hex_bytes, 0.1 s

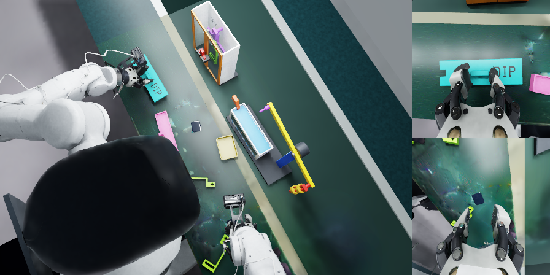R 113 1106 -41, -3 97 25, 99 0 13, 50. L -240 1157 539, 64 67 37, 50 1 -87, 41. Camera 1213, 0 97 23, 100 0 0

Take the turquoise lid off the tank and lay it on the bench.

8008008008008008009767E67E9810800800800BAA
